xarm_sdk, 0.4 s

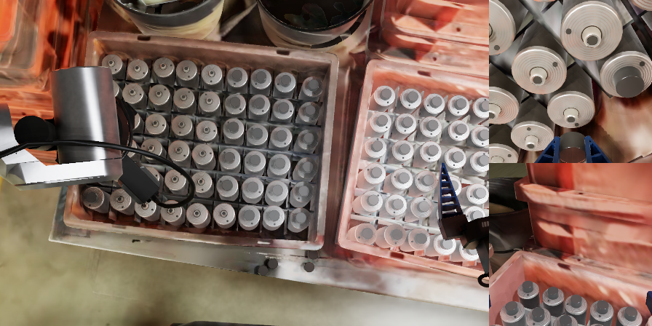R 339 -318 229, 93 25 -27, 27 -96 2, 101. L 363 225 120, 16 18 -97, -76 64 0, 15. Camera 180 -12 1020, 17 1 -98, 7 -100 0
right.set_servo_cartesian([339.2, -317.6, 228.7, 175.9, -74.2, 19.3])
right.set_gripper_position(850)
left.set_servo_cartesian([363.4, 225.1, 120.4, -179.9, 13.9, -130.1])
left.set_gripper_position(123)

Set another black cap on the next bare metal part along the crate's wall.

left.set_servo_cartesian([364.0, 224.5, 113.2, -179.9, 13.9, -130.1])
left.set_gripper_position(0)
